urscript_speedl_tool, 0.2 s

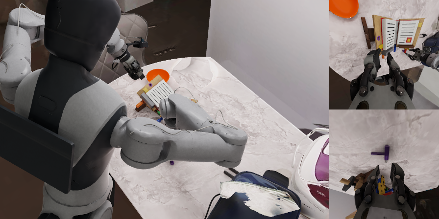R 30 1339 1063, -2 100 0, -98 -2 -17, 32. L -105 1179 1335, 53 85 -5, 61 -41 -68, 15. Camera 1398, 0 72 69, 100 0 0

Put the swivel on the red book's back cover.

speedl(in_tool([0.003, 0.006, 0.031, -0.05, -0.02, 0.03]), a=5) # right
rq_move(184) # right
speedl(in_tool([0.000, 0.000, 0.000, 0.00, 0.00, 0.00]), a=5) # left
rq_move(225) # left
